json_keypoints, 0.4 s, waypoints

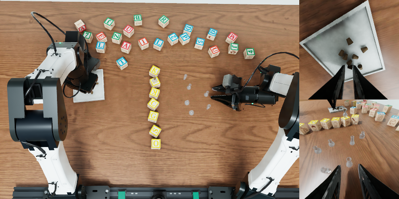R 349 -201 31, 21 88 -43, 97 -23 -1, 34. L 365 259 22, -2 0 -100, -36 -93 1, 18. Camera 20 42 877, 34 -1 -94, 0 -100 2
{"right": {"points": [324.2, -307.1, 82.3, 322.8, -195.1, 31.5, 375.0, -207.6, 30.8]}, "left": {"points": [367.7, 258.6, 142.2, 358.3, 240.7, 22.4, 372.0, 276.4, 22.1]}}

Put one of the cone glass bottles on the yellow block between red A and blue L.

{"right": {"points": [324.3, -307.1, 82.4, 322.9, -195.1, 31.5, 375.1, -207.7, 30.9]}, "left": {"points": [368.1, 258.2, 137.1, 358.3, 239.8, 17.3, 373.1, 275.9, 16.9]}}
